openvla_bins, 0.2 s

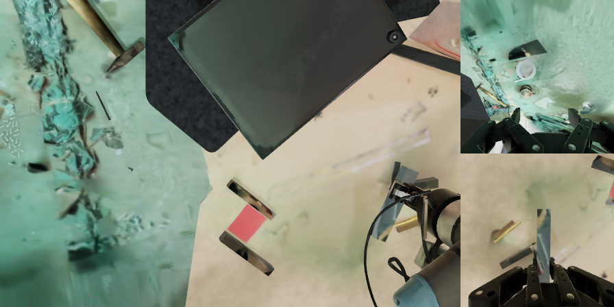R 305 62 1016, -19 -23 95, -90 -33 -26, 24. L -554 158 515, -14 -66 74, -98 -1 -20, 88. Camera 974, 19 23 -95

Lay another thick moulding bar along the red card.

76 140 127 125 122 148 0 128 128 128 128 128 128 255
